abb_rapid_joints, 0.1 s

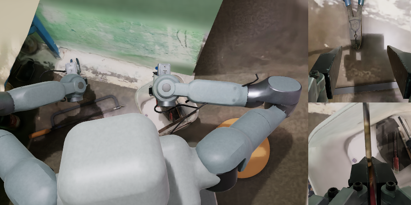R joints -18 38 -47 128 131 -4 81, 323 -135 279, 22 3 -97, -19 -98 -8, 5. L joints -13 -52 96 -92 -127 3 -48, 482 221 141, 37 12 -92, 0 -99 -13, 46. Camera 20 -57 1451, 22 -4 -97, -19 -98 0
T_ROB_R: MoveAbsJ [-17.6,37.8,-46.9,127.6,131.1,-4.2,80.7], vmax, fine, tool0;
T_ROB_R: g_MoveTo 5.1;
T_ROB_L: MoveAbsJ [-13.4,-51.6,96.4,-92.3,-127.3,2.8,-47.8], vmax, fine, tool0;
T_ROB_L: g_MoveTo 46.3;

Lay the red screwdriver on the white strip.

T_ROB_R: MoveAbsJ [-17.5,37.7,-47.0,127.6,131.2,-4.2,80.7], vmax, fine, tool0;
T_ROB_R: g_MoveTo 0.0;
T_ROB_L: g_MoveTo 46.8;
